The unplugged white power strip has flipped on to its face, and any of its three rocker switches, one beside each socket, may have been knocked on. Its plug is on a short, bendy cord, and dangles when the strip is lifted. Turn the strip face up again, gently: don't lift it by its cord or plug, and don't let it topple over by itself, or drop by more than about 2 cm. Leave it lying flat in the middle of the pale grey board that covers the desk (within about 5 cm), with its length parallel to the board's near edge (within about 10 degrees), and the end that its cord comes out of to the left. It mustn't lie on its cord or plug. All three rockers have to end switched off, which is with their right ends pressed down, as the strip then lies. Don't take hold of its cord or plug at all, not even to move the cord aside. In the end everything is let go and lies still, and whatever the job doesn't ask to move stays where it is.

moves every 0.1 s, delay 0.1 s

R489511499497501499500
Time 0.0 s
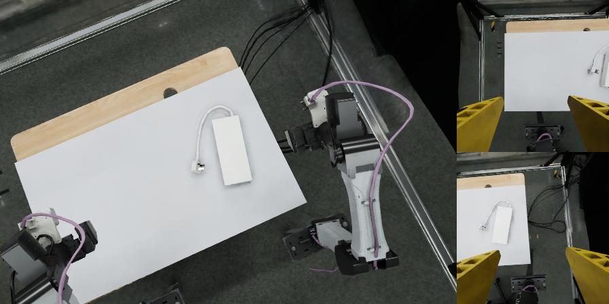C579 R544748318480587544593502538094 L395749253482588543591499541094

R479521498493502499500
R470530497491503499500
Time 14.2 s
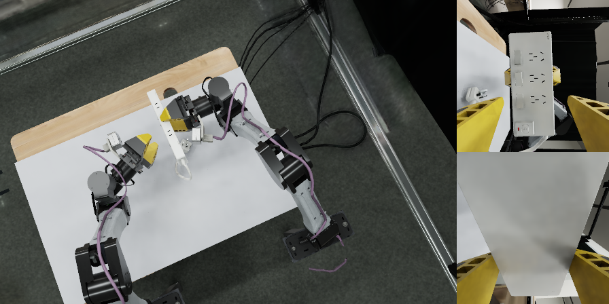C579 R447783329409501459498400502086 L440781318565501576499400502094

R500494500
R500494500
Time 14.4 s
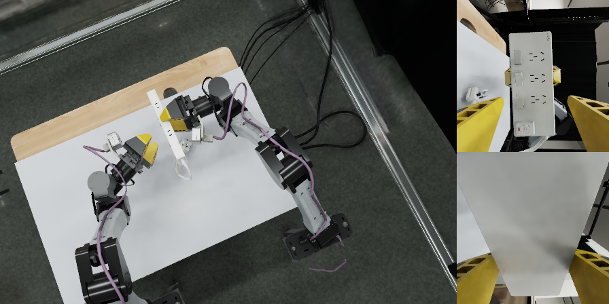C579 R447783329409501459498400503086 L440782318565501576499400502094

R500495500
R500496500
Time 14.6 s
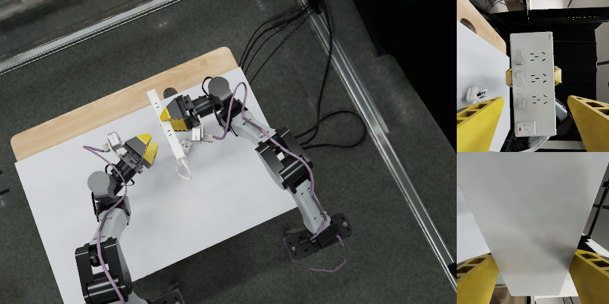C579 R447782329409501459498400502086 L440782318565501576499400502094

hold
hold
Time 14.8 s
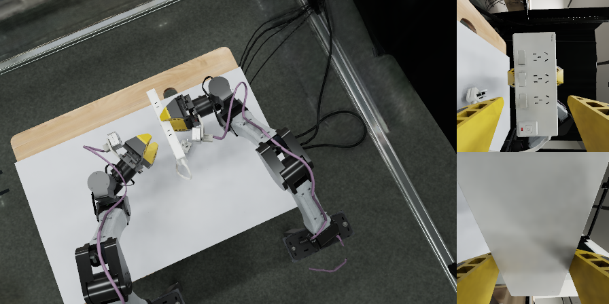C579 R447781329409501459498400502086 L440782318565501576499400502094

R500502500
hold
hold
R500502500
R500502500
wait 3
L505499502
L511498504
L517498505
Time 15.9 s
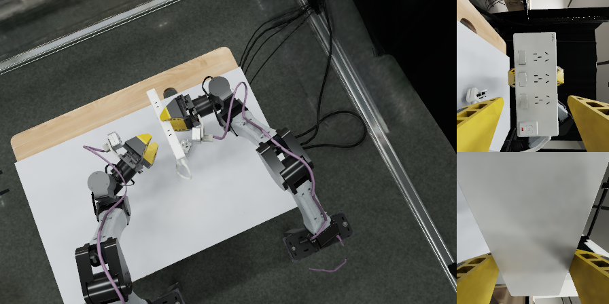C579 R447781329409501459498400502086 L440782318565501576499400502094

L521498506
L520499506500498500500
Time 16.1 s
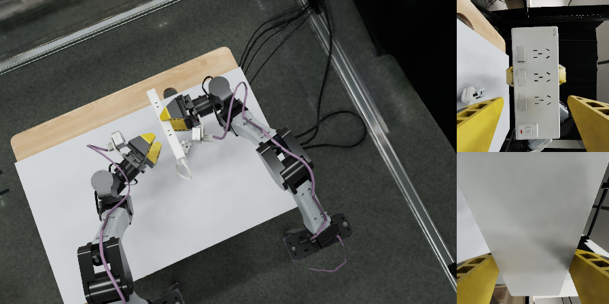C579 R447781329409501459498400502086 L443782319566501575499400502094

L516499506
L513498505
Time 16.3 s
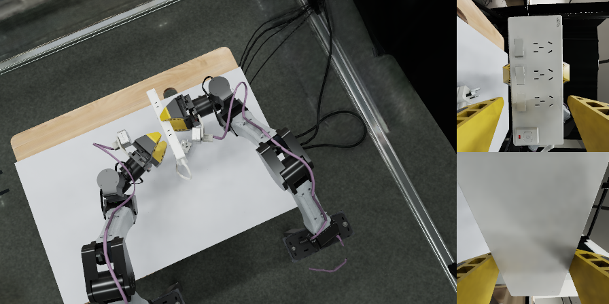C579 R447781329409501459498400502086 L447782319567501575499400502094

L507499504
L505499503
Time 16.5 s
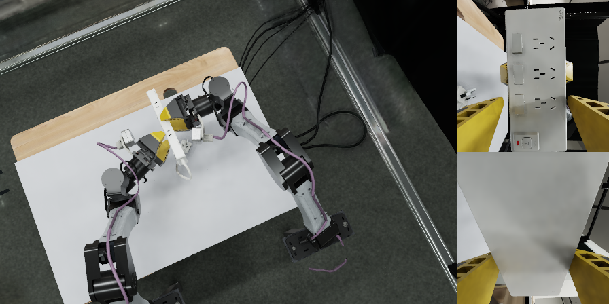C579 R447781329409501459498400502086 L449782320566501575499400502094

L506499502
L508499502
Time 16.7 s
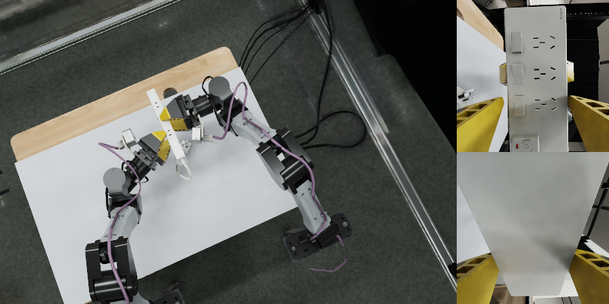C579 R447781329409501459498400502086 L450782320565501576499400502094

L510499502
L510499502
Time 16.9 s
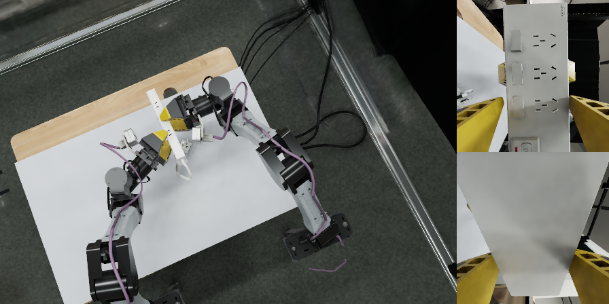C579 R447781329409501459498400502086 L451782320565501576499400502094

L507499502
L504499501
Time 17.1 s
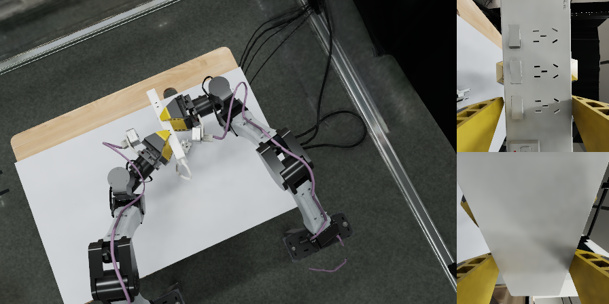C579 R447781329409501459498400502086 L453782320565501576499400502094

L501499501
hold
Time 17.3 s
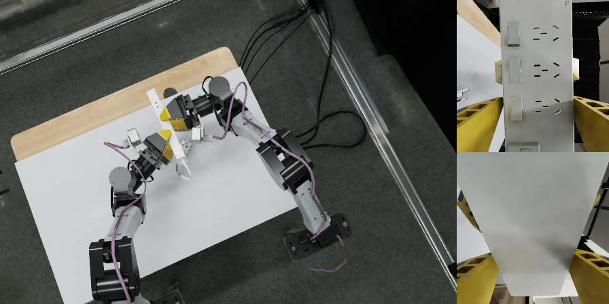C579 R447781329409501459498400502086 L453782321565501576499400502094

hold
hold
hold
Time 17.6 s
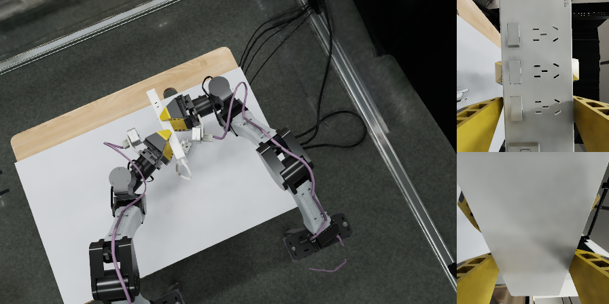C579 R447781329409501459498400502086 L453782321565501576499400502094

hold
L501498500
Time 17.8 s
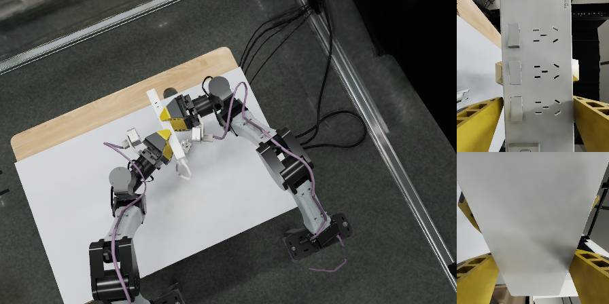C579 R447781329409501459498400502086 L453782321565502576499400503094

L501498500
hold
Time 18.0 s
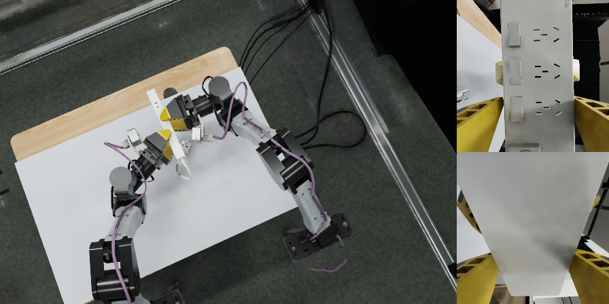C579 R447781329409501459498400502086 L453782321565502576499400503094

L500498500
L500498500
L500498500
L500498500501500500460
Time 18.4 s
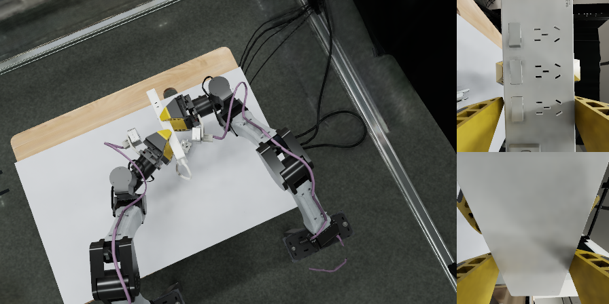C579 R447781329409501459498400502086 L453782321565502576499400503094

L501498500501500500460
L500501499500500500460
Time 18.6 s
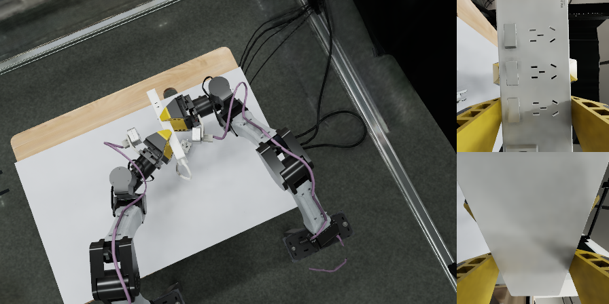C579 R447781329409501459498400502086 L453781321565501576499400502086

L500501499500500500460
L500501499500500500460
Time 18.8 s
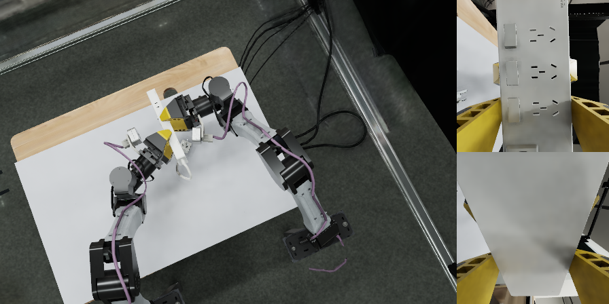C579 R447781329409501459498400502086 L453781321565501576499400502086

hold
hold
R500500500501500500514
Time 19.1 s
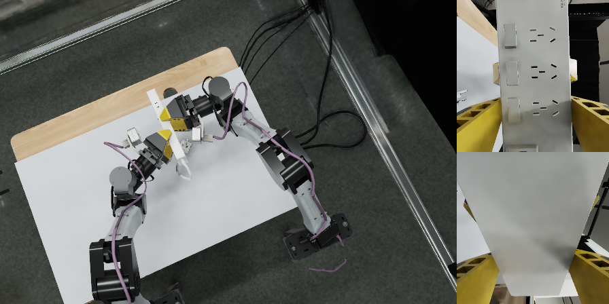C579 R447781329409501459498400502086 L453781321565501576499400502086

R500500500501500500509
R500500500501500500509
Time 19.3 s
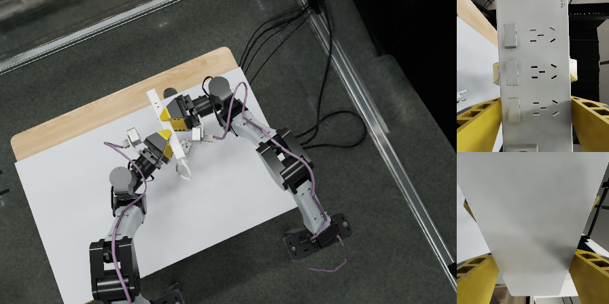C579 R447781329409501459498400502090 L453782321565502576499400503086

L500498499
L500497499
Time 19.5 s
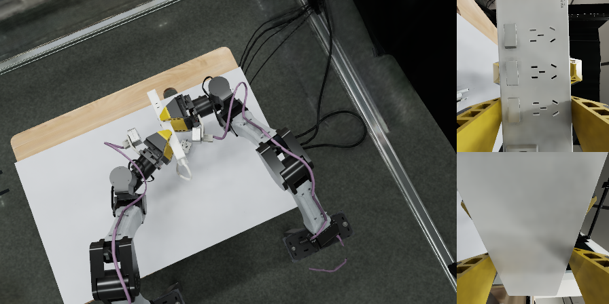C579 R447782329409501459498400502094 L453782321565502576499400503086

L500497500
R512499509 L500497500
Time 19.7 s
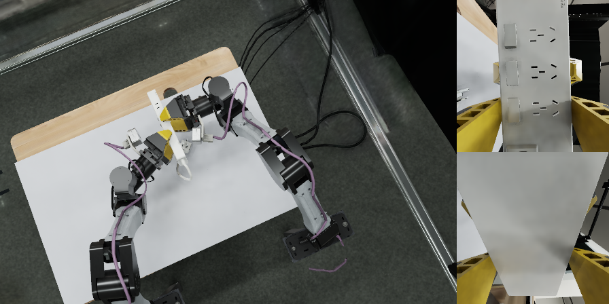C579 R447782329409501459498400502094 L453782321565502576499400504086

R524498517 L500497500
R535498520498502500500 L500497500
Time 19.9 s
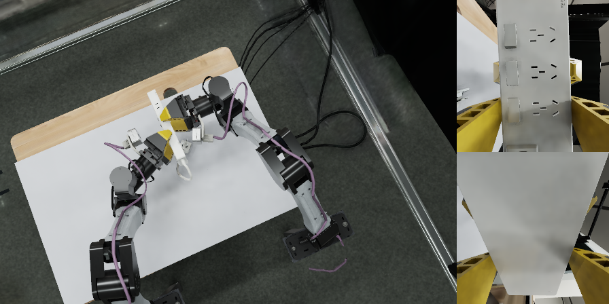C579 R448782329409501459498400501094 L453782321565502576499400504086

R540497520496503499500 L500497500
R538497506490506496500 L495499498502499508490
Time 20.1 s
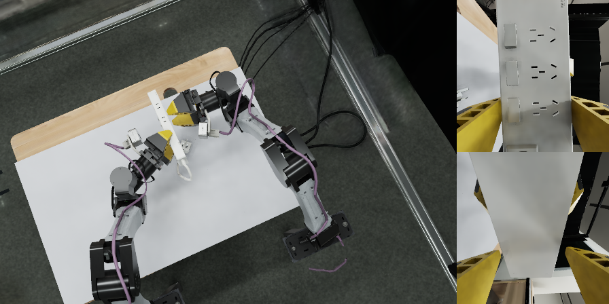C579 R454781334408501461498400501094 L453782321565502576499400504086

R532499493483509494500 L490500496502499516490
R528501487479512493500 L486501494502499523490
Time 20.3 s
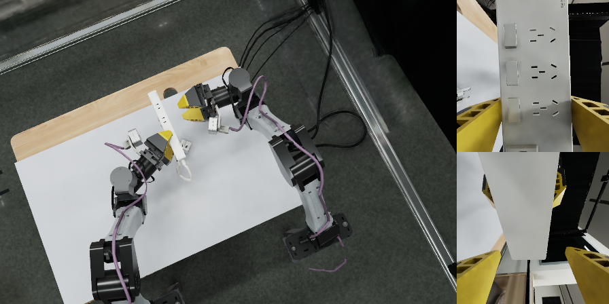C579 R461780336406501466497400505094 L453784320565504576502400504086

R525500487478514493500 L484496492504499527490
R525501493477516492500 L480493492506500529490
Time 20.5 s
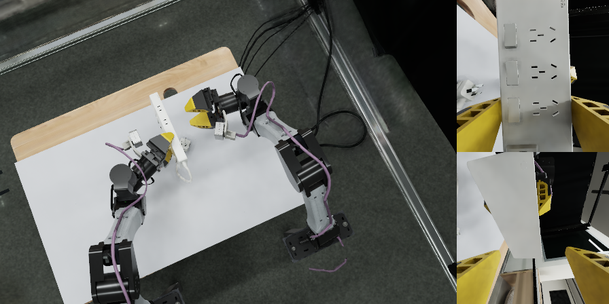C579 R465779332405501470495401514094 L453786319564512576512401506086

R526502495476518492500 L479494493506502530490
R527503498476519491500 L480495493505504530490
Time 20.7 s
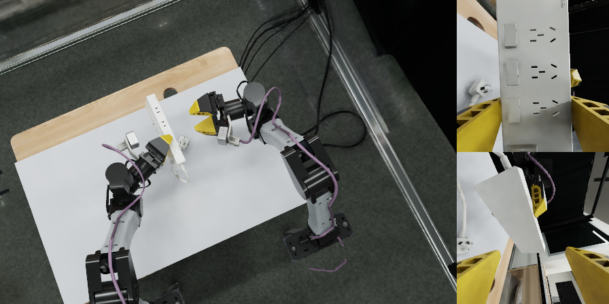C579 R469778330403501476493403523094 L450787318562519576524403505086

R528506497475519491500 L481493494505506530490
R527508496473519490500 L481490493505508530490
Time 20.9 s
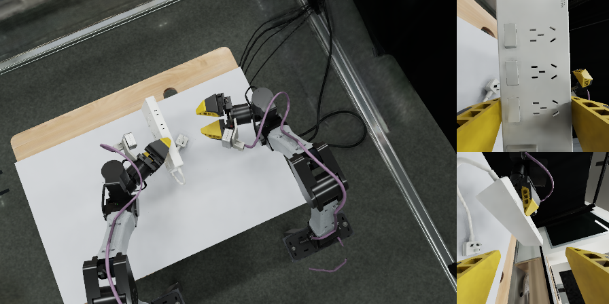C579 R474776328401503485493405532094 L447789317560528575537407505086

R528511496472519490500 L482489493505509530490
R528513496471519490500 L481489492505512529490
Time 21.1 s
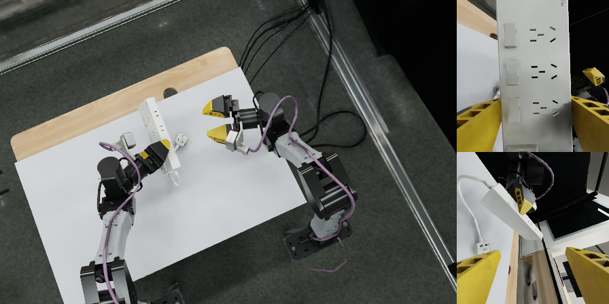C579 R478775327400505493493409541094 L445790316558536573549413503086

R529515496471519490500 L482490490504514528490
R529516495471519490500 L482490489504515527490
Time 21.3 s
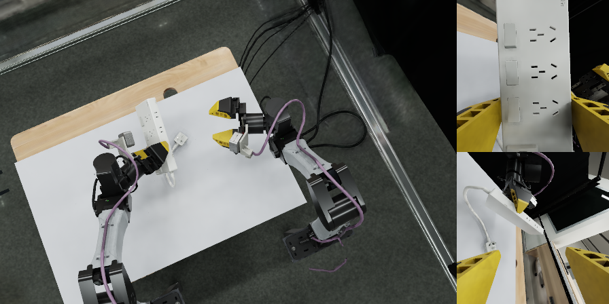C579 R482774326400508501494414550094 L442791315557543570561421500086

R529517494470519490500 L483492488503516526490
R530518493470519490500 L484494486502519524490
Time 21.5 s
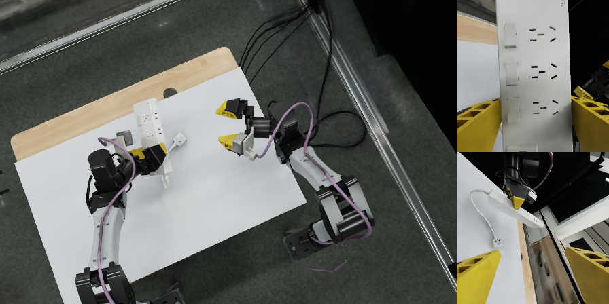C579 R487773324401512510496419559094 L439791315555549567570429495086

R530520492469519490500 L484495486501521522490
R531523492468519489500 L484499486500523520490
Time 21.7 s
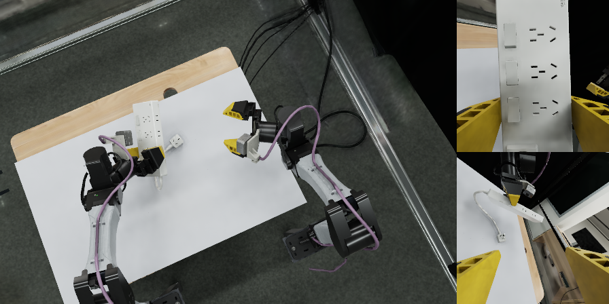C579 R491772323403516517499425566094 L437790313554555564578438488086

R531524491467519489500 L484505484498523519490
R532525490467519489500 L486509481497524516490
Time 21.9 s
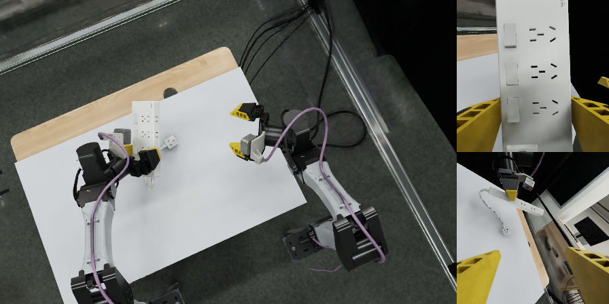C579 R495771322405521524503432573094 L433789313553560560583448479086

R532526489467519490500 L487509479497526514490
R523526491473514492500 L488506479497527512490
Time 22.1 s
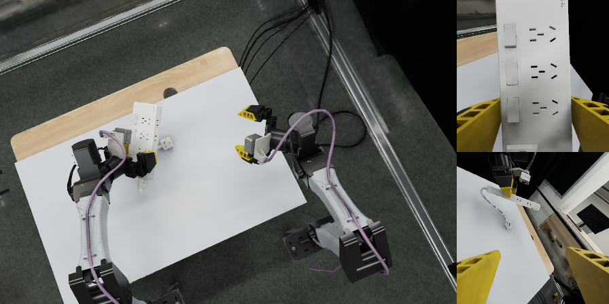C579 R500770320408527529508440580094 L431791312553565554585456470086

R513526495480508494500 L488505479497528511490
R505524498485504496500 L489504477497529508490
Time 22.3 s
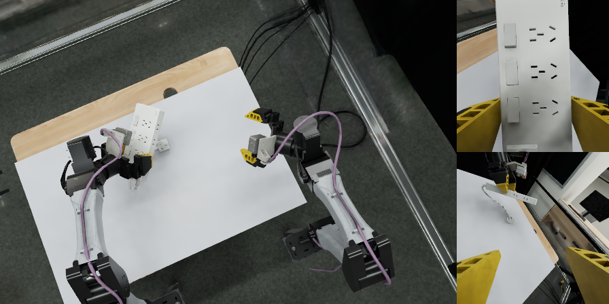C579 R504772319411533533511447584094 L428792312554570547584463460086

R503519500489503498500 L490503475497529505490
R502515501491502499500 L492504473497530503490
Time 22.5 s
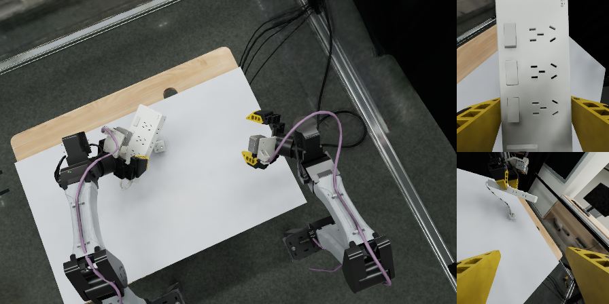C579 R504773318412536532512451586094 L425793311555573541580469449086

R501513502493502499500 L494504471497530501490
R501512501494501499500 L500507467497528502490
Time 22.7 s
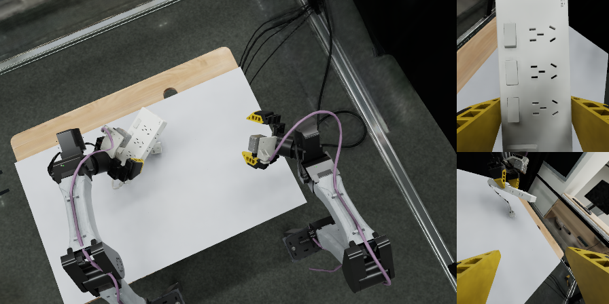C579 R504774318413537532512453587094 L422795310556576534574473438086

R500508500496501500500 L505509464497526504490
R500504500 L513515458497523507490
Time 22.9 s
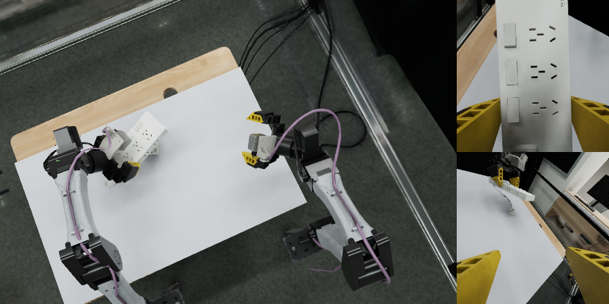C579 R505776319413538532513456589094 L420797309556578528566478428086

R500502500 L519521457498520510490
L522525455500518513490
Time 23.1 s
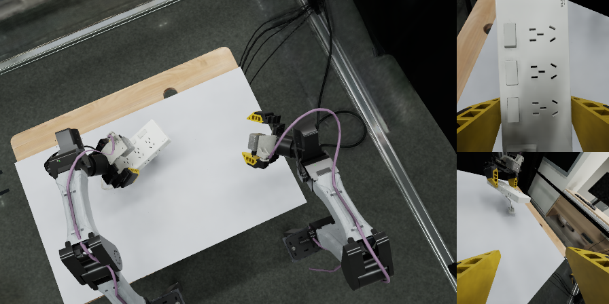C579 R505776319413539531513457589094 L420802304554581522560481422086

L524515462505518516490
L520509473509517516490
